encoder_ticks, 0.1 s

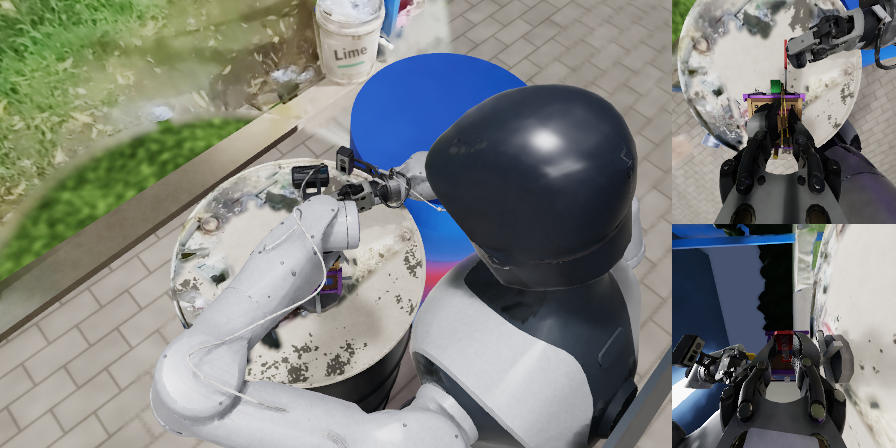R joints -24 -37 -2 -86 72 -27 27, 479 -74 131, 43 90 1, -4 2 -100, 22. L joints -29 -58 15 -115 -23 38 -44, 404 5 219, 38 -31 -87, -64 -77 -1, 8. Camera -13 398 1192, 36 -37 -86, -72 -70 0
1771,1622,2029,1070,2864,1740,2357,22,1723,1394,2223,734,1790,2478,1543,8

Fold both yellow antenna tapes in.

1771,1617,2032,1080,2868,1736,2365,0,1723,1393,2223,734,1790,2479,1543,8
